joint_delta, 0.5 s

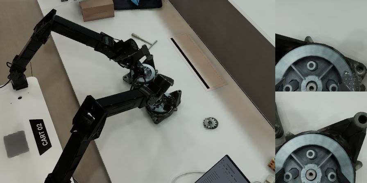R joints 18 126 100 -26 -12 -15, 526 -94 69, 48 38 -79, 60 -80 -2, 63. L joints -26 126 98 -22 -12 -13, 530 87 69, 63 -9 -77, -14 -99 0, 63. Camera 96 -806 1182, 26 56 -79, 91 -42 0

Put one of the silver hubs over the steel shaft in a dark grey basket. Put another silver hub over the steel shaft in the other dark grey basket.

R530489479525609641460 L530486478518615642459
